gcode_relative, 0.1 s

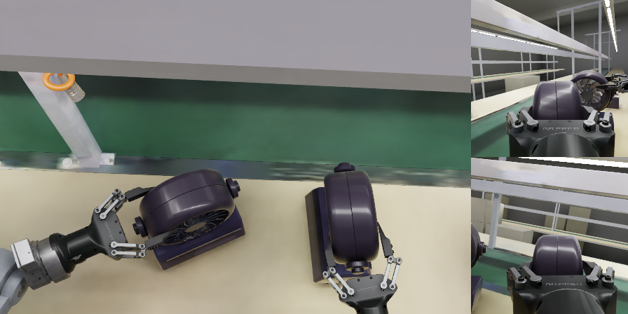R 401 -203 194, 98 20 -1, 20 -96 18, 82. L 422 113 196, 46 -89 -1, -89 -46 -3, 79. Camera 157 -19 1151, 36 2 -93, 5 -100 0

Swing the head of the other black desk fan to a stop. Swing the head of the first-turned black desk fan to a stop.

T1 G91 G1 X1.6 Y-4.4 Z-0.6 A0.6 B0.3 C0.5 S41.2
T2 G91 G1 X3.3 Y-0.3 Z-0.1 A0.3 B-0.1 C3.1 S37.1
